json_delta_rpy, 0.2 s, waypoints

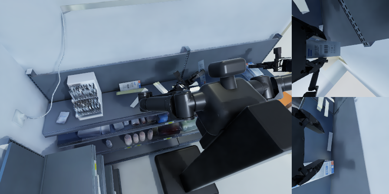R 374 -588 180, 74 26 -63, 17 -96 -20, 103. L 391 -132 202, 38 -89 26, -61 -3 79, 76. Camera -367 512 1027, 59 -14 -80, -23 -97 0

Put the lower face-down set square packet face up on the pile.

{"right": {"position": {"x": -23.1, "y": 125.6, "z": 5.3}, "rotation": {"roll": 21.3, "pitch": -6.8, "yaw": 5.3}}, "left": {"position": {"x": 0.1, "y": -0.1, "z": 0.1}, "rotation": {"roll": -0.1, "pitch": 0.0, "yaw": 0.0}, "grip": 0.60}}
